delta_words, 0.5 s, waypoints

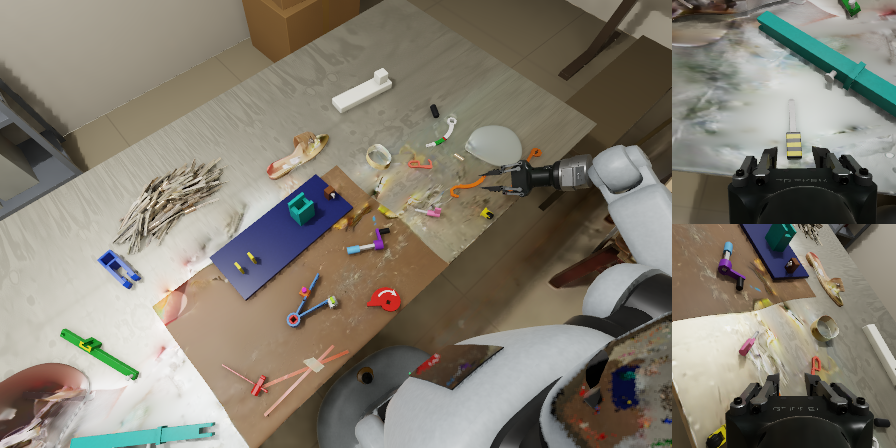R 400 811 521, -68 65 33, -12 -54 83, 30. L -381 922 -240, -37 86 35, 67 -1 74, 43. Camera 960, 0 90 44, 100 0 0

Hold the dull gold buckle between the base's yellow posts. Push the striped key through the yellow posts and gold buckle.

R right 5 down 21 away 33 tipaway 12 ccw 15 tipright 9 close 8 L right 2 down 2 near 2 tipaway 0 close 1
